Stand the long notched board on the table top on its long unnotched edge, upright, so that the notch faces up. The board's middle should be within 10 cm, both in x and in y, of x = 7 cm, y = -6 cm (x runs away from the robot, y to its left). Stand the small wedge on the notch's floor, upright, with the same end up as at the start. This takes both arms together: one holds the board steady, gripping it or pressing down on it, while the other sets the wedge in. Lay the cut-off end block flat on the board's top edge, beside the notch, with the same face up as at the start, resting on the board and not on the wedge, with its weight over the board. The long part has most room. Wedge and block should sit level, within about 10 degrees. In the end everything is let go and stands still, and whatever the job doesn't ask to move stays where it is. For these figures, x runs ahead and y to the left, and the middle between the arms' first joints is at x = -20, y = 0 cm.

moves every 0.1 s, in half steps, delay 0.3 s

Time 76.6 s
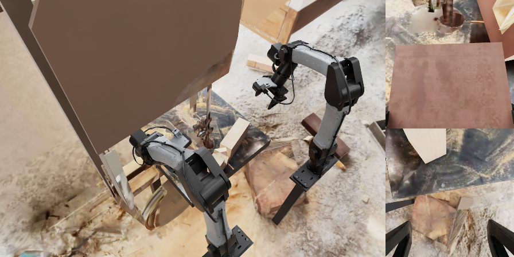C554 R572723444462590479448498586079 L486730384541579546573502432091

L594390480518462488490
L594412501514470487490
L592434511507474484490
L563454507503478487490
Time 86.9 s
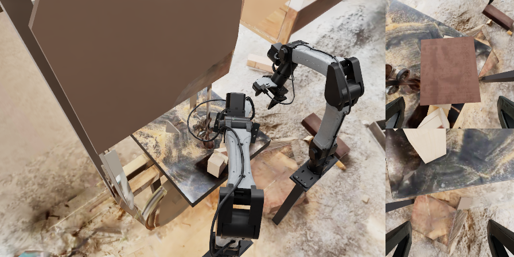C554 R572723444462590479448498586079 L537704399520580556594500466097

hold
hold
hold
hold
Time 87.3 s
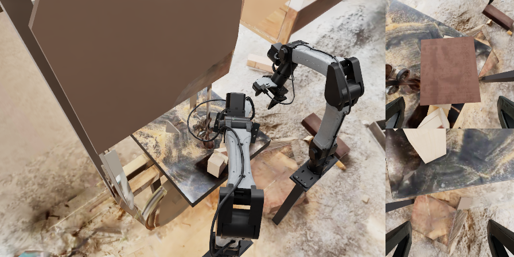C554 R572723444462590479448498586079 L537704399520580556594500466097

done
